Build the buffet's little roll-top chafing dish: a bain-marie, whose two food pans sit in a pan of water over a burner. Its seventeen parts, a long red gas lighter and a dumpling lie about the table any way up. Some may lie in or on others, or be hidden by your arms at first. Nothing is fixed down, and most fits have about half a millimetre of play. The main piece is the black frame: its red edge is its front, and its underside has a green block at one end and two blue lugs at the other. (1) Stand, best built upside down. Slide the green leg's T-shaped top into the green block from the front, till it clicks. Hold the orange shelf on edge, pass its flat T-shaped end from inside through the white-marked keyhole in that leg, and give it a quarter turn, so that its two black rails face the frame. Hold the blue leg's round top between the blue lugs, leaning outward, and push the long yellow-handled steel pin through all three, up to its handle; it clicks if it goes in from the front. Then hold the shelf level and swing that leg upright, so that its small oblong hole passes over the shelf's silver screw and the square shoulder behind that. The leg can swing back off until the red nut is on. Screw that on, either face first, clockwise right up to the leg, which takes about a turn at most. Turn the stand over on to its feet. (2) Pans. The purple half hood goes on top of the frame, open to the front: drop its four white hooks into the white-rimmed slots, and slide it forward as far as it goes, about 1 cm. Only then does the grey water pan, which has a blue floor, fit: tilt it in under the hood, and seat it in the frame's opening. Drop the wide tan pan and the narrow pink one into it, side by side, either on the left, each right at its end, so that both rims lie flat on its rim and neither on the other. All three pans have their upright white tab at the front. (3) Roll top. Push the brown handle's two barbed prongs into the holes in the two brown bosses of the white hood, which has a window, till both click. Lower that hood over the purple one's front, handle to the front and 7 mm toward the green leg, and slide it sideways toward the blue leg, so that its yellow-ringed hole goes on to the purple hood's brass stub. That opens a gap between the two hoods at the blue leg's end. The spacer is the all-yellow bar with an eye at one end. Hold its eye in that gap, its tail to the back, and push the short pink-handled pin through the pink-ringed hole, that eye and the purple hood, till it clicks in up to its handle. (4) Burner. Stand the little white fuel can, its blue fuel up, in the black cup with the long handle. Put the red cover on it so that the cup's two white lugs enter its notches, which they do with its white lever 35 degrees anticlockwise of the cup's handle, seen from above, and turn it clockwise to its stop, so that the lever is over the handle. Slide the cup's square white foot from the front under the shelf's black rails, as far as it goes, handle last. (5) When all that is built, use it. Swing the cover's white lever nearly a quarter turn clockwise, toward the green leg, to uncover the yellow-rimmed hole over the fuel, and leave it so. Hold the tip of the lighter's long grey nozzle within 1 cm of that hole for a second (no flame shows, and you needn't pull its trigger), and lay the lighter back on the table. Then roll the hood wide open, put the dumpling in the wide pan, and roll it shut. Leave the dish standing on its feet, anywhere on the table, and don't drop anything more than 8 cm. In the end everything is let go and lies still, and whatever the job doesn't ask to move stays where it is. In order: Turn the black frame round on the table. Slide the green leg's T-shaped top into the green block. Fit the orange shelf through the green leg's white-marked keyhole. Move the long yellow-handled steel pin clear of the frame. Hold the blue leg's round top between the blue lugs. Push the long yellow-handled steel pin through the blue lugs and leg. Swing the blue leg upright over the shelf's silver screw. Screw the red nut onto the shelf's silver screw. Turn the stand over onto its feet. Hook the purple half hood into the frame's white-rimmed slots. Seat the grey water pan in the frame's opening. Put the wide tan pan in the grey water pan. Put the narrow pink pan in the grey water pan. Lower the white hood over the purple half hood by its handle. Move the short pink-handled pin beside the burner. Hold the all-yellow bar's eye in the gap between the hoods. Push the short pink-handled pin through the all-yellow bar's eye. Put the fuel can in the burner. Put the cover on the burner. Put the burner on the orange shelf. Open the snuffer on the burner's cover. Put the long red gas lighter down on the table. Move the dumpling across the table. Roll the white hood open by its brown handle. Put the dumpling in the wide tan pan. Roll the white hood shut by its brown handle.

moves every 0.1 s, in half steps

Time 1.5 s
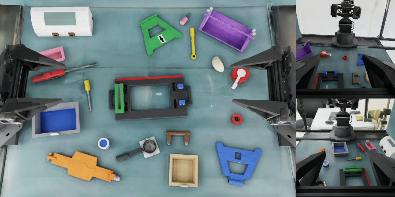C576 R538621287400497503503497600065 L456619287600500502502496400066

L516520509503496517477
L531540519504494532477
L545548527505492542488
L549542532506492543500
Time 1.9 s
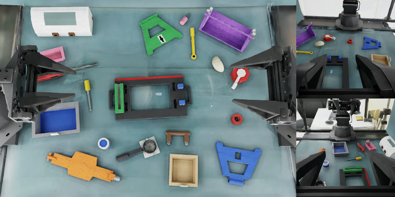C576 R538621287400497503503497600065 L461627290598520505505499400044

L551540531505492542500
L551538531503494541500
L551538531502494543500
L550538533502494543500
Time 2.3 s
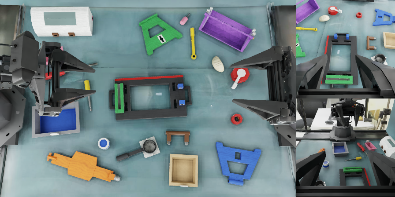C576 R538621287400497503503497600065 L469638294587548509509503400044

L547532530501496540500
L543526525501498533500
L537518524502498526500
L526502516501498513500
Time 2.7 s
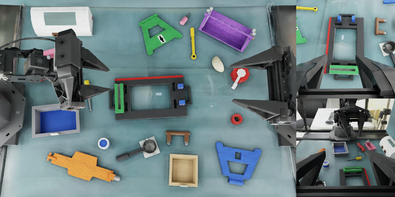C576 R538621287400497503503497600065 L475645298575565510509504401044

L521496515501498508500
L521496515501498508500
L521496515501498508500
L520494514500498507500
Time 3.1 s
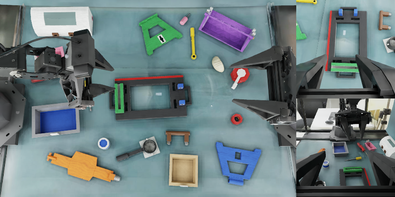C576 R538622287400497503503497600065 L478649299568572510509506401044

L518492513501500506500
L518492513499498504500
L516492511499498504500
L516490511500498503500
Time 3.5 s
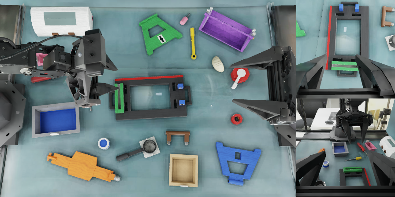C576 R538622287400497503503497600065 L479651300564576510509505401044

L513486509
L511480508
L510478507
L510478507
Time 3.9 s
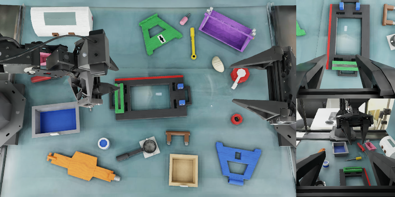C576 R538622287400497503503497600065 L480651301563577510508506401044

L509478509
L505482506
L502488504
L502488501
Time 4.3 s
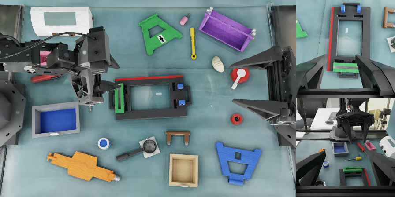C576 R538622287400497503503497600065 L481650301563577510509506401044

L502488501
L503488502
L503488502
L502490501
L502490501
L502490501
L502490501
L502490501
L502490501
L502490501
L502494501
hold
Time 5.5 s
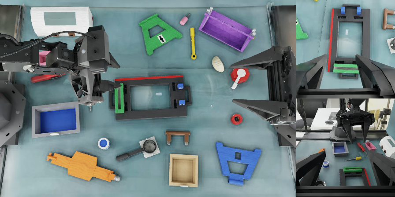C576 R538622287400497503503497600065 L481649301564576510509506401044

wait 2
L516520511499500516500
L532542520499500533500
L540564526498502545500
L542572527496502548500
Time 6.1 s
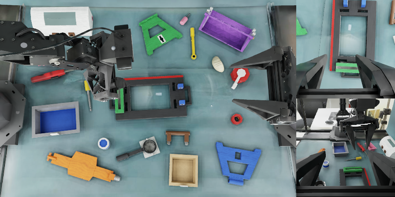C576 R538622287400497503503497600065 L486654304552585510508506401044

L526552518497502532500
L525550517497502532500
L532556517496504537500
L524548514497504529500
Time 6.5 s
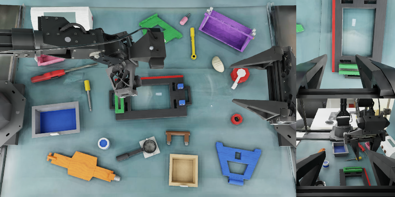C576 R538622287400497503503497600065 L492664308533594507507505400044

L523550516497504529500
L523550516497504529500
L521550515497504529500
L511532508498504520500
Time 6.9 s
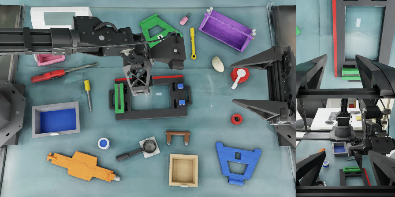C576 R538622287400497503503497600065 L497672310516599505504504400044

L507526507499504516500
L508524506497502515500
L505526506497502515500
L505520506498502513500
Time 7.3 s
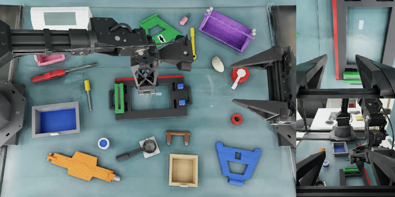C576 R538622287400497503503497600065 L499678312506600503503503400044

L505516503498504510500
L503514502498504510500
L503514502499502509500
L502512501499502509500
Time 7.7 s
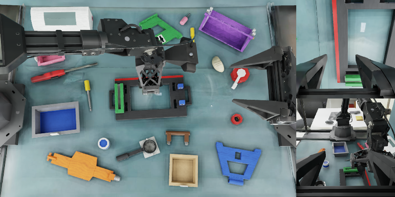C576 R538622287400497503503497600065 L500681312501600502502502400044

L500510503499502509500
L499504502
hold
hold
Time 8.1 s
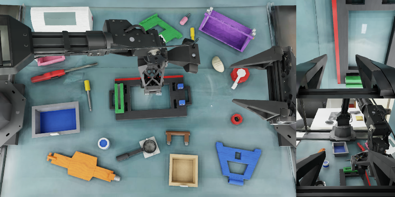C576 R538622287400497503503497600065 L501682313498600502502502400044

L497496500
hold
hold
hold
L500520500
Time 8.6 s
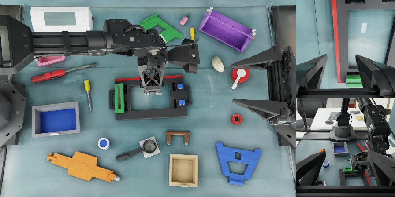C576 R538622287400497503503497600065 L501682313498600502501502400044

L500536503
L499540502501500498500
L493542500
L490542500
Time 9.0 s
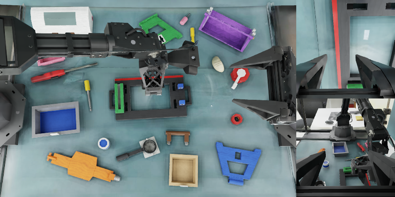C576 R538622287400497503503497600065 L502687313501600502501502400044

L490538500
L490536498
L488532499
L490528498
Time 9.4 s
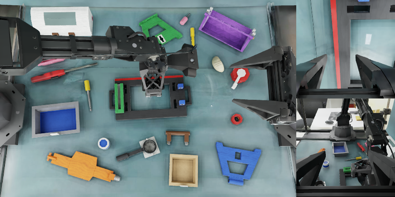C576 R538622287400497503503497600065 L502691313501600502501502400044

L490528498
L490530498
L490524498
L490516498
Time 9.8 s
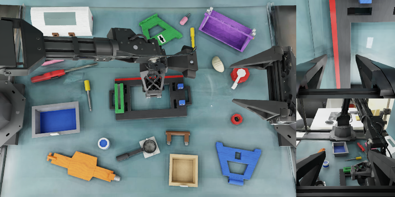C576 R538622287400497503503497600065 L502693313501600502501502400044

L490512498
L488512496
L490510498
L488512496
L490510498
L488512499
L490510498
L490512498
L490510498
L490510498
L490510498
L491508499
L494506501
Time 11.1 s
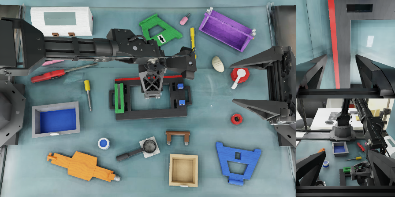C576 R538622287400497503503497600065 L501694313499600502501502400044

L497504500
hold
hold
hold
hold
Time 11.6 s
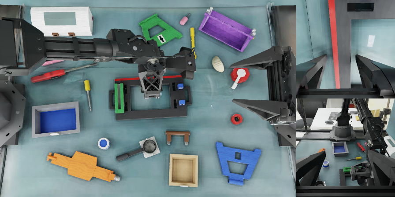C576 R538622287400497503503497600065 L501695313499600502502502400044

L498498499500500500460
L501498498500500500460
L501498498500500500471
L501498498500500500475
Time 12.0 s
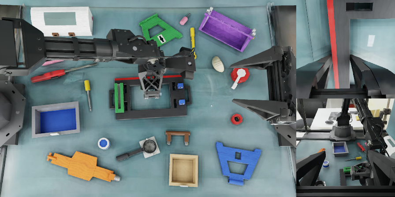C576 R538622287400497503503497600065 L501695313499600502502502400026

L503498500500500500475
L503498500500500500475
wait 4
L501474498
L503450500498502499490
L506438499500516497490
L510428500500530493490
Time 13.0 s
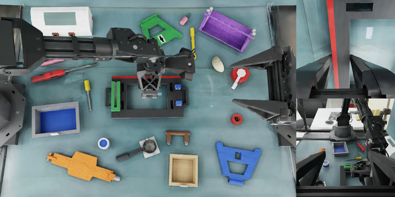C576 R538622287400497503503497600065 L499692313494600501495501400026

L514426500501540491490
L514432498501544491490
L515438496501544491490
L515438493500544490490
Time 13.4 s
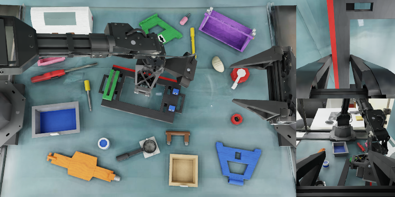C576 R538622287400497503503497600065 L499686313495600502468500405026

L514438490500544490490
L514438488500544490490
L514438483500546490490
L514440480500546490490
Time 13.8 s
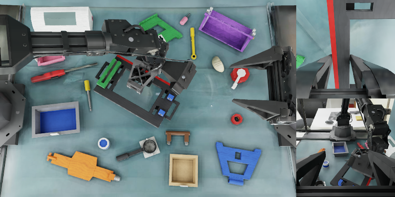C576 R538622287400497503503497600065 L498681312496600502443499418026

L514448476501546491490
L512456472501546491490
L511470474501546491490
L508480474499546492490
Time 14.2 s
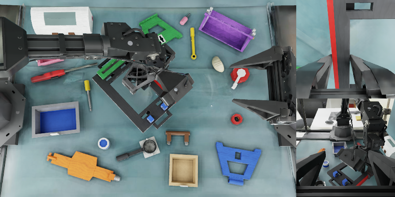C576 R538622287400497503503497600065 L499679309498600503422500438026

L505494479500546493490
L501502481499546494490
L501512484499542494490
L502516487498538496490
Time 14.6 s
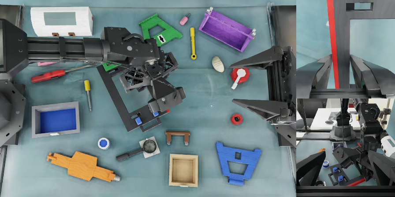C576 R538622287400497503503497600065 L500682307500600503408501461026

L501512488500526497490
L501516488498512499490
L498520489
L497522490
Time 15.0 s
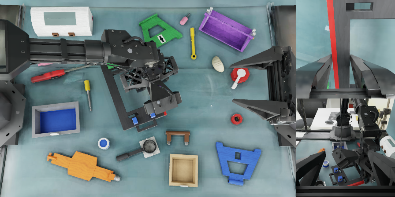C576 R538622287400497503503497600065 L500685307501600503405502468026

L497520490
L497518490
L498518489
L498518489
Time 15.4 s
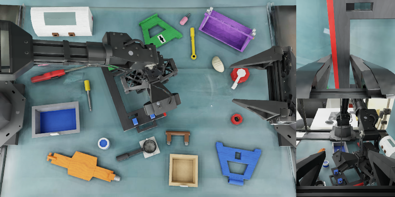C576 R538622287400497503503497600065 L500688307501600503405502468026

L498512489
L497506490
L497502490
L499502492
L497502490
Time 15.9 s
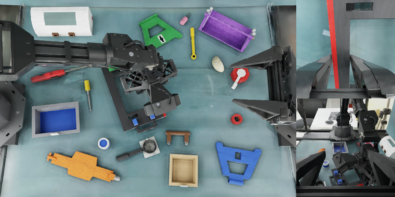C576 R538622287400497503503497600065 L500689307501600503405502468026

L499500492
L497500493
L500498493
L500498493
L500498493
L500498493
L500498493
L499498494
hold
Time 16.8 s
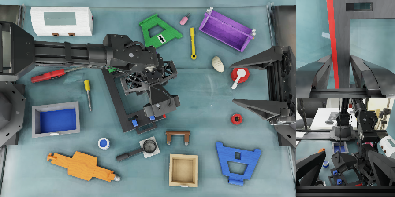C576 R538622287400497503503497600065 L500689306501600502405502469026

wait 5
L503496500
L503506500
L502512501
L500516500
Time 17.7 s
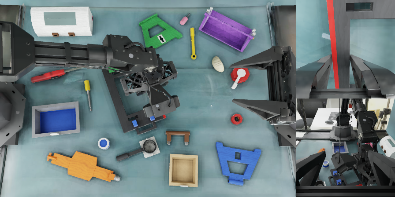C576 R538622287400497503503497600065 L500690306502600502405502469026

L498522499
L498522499
L498524499
L498524499500500503490
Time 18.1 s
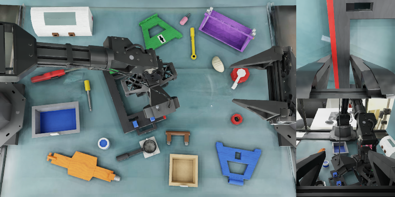C576 R538622287400497503503497600065 L500692306502600502405503469026

L497524500
L497518498
L497512500
L496510502
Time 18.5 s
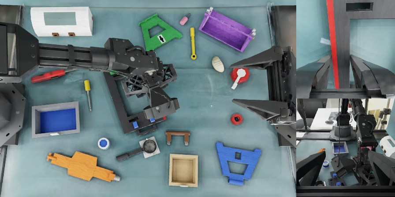C576 R538622287400497503503497600065 L500693305502600502405503469026

L496510502
L496510502
L499508502
L499508502
L497506500
L499506502
L499504502
L499504502
L499504502
L499504502
L499504502
L500504500
L499504502
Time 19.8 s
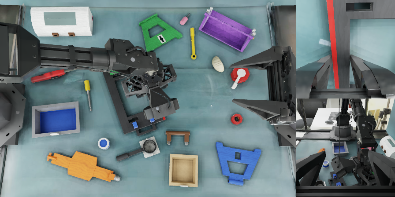C576 R538622287400497503503497600065 L500694305501600502405502469026

hold
hold
hold
L500502500502500501518
L500502500500500503518
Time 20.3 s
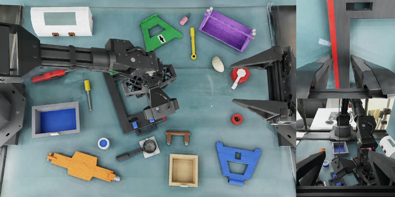C576 R538622287400497503503497600065 L500694305501600502405502469027

L500500500500500500515
hold
L504498501
hold
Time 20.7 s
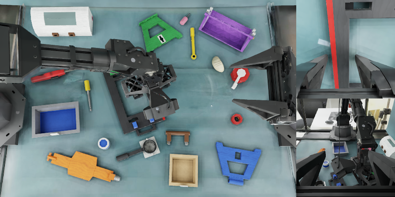C576 R538622287400497503503497600065 L500694305501600503405501470042

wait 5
L503472500500500500493
L502444501500500500493
L505414521
L510392541502504494500
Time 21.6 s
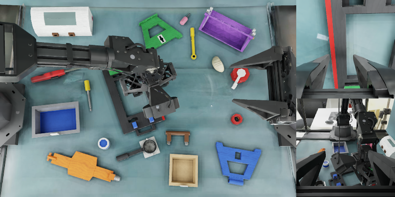C576 R538622287400497503503497600065 L499688306498600502404499471036

L509408567502506494500
L506430585502504497500
L505444591503502495500
L505458567
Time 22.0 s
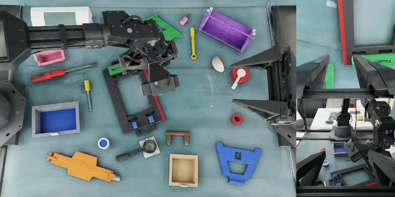C576 R538622287400497503503497600065 L499678318498600503403499474036

L503472566502502497500
L504476571502506497500
L502482587501506498500
L500492570
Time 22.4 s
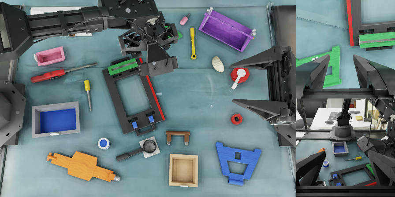C576 R538622287400497503503497600065 L499675329500600504403500478036

L500500570501502498500
L500508573
L501510579501506498500
L498506569
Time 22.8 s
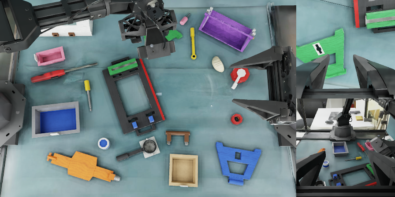C576 R538622287400497503503497600065 L499677341500600504402501481036

L498510559
L500516546501502498500
L500518542
L501514537503502500500
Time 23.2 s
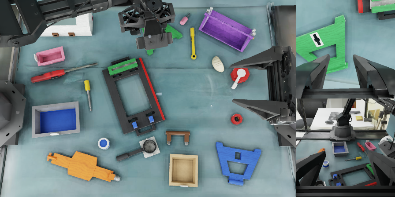C576 R538622287400497503503497600065 L498680347499600504402500483036

L501510533
L502508528
L503504524
L500504527501502498500
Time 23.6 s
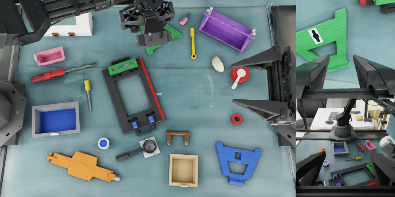C576 R538622287400497503503497600065 L498682350499600505401500484036

L502504526
L500504527
L501500520
L500496517
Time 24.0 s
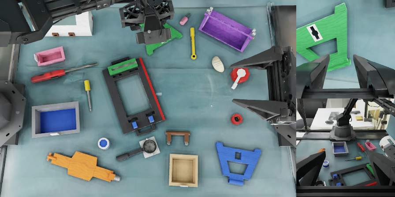C576 R538622287400497503503497600065 L498683352499600505401500484036

L501494513
L501494513
L502494511
L502494511
L502494511
L500496510
L500496510
L500496510
L500496510
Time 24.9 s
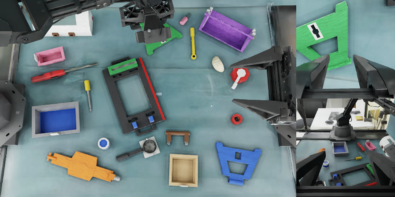C576 R538622287400497503503497600065 L498683353499600505401500484036

L500496507
L500498507
L500498507
L501498506
L501496506
L501496506
L498498506
L499498504
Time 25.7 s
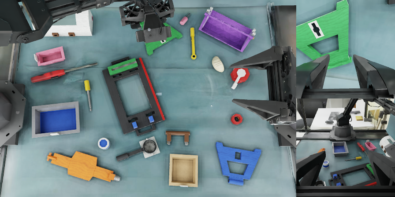C576 R538622287400498503503497600065 L498683354500600505401501484036

hold
hold
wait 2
L498520499
L497536500
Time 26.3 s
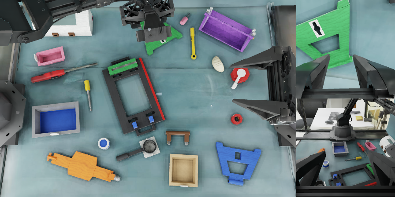C576 R538622287400498503503497600065 L499684354501600506401501484036

L496540499
L490542498
L491538499
L490536498
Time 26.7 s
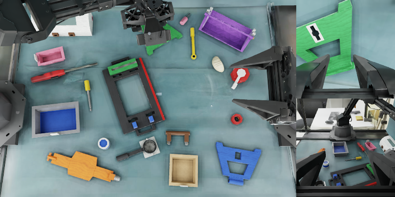C576 R538622287400498503503497600065 L499689355501600506401502484036

L491530496
L490526498
L490526498
L490526498
